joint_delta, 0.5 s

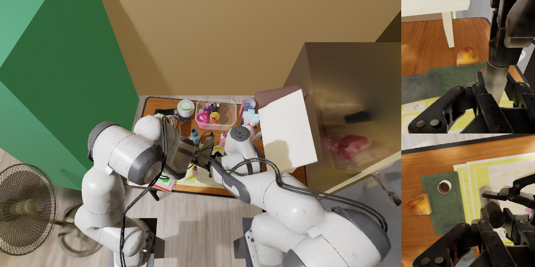R joints 5 -28 29 -167 19 140 29, 285 -141 149, 0 -1 -100, 24 97 -1, 25. L joints -26 21 -10 -140 -102 122 -21, 288 -141 95, -24 -89 -40, -97 26 0, 30. Camera -92 5 1207, 47 -1 -88, -1 -100 1

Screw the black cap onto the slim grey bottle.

R492503503498510500535475 L499500499499499501502470
